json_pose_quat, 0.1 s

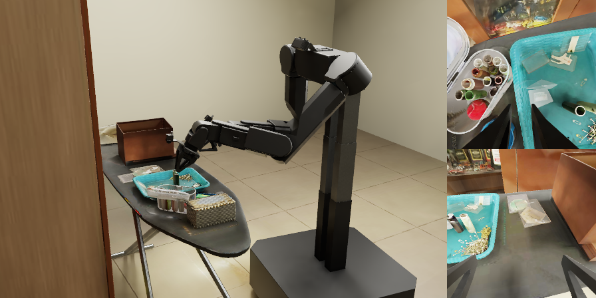R 449 -239 107, 93 -2 -36, -3 -100 -2, 99. L 608 29 124, 54 -1 -84, -7 -100 -3, 23. Camera 1033 1686 823, -32 -88 -34, -94 34 0
{"right": {"position": [0.449, -0.239, 0.107], "rotation": [0.000, 0.824, -0.017, 0.567], "gripper": 0.099}, "left": {"position": [0.608, 0.029, 0.124], "rotation": [0.006, -0.959, 0.039, -0.281], "gripper": 0.023}}

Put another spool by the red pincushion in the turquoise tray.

{"left": {"position": [0.608, 0.052, 0.114], "rotation": [0.015, -0.963, -0.040, -0.267], "gripper": 0.022}}
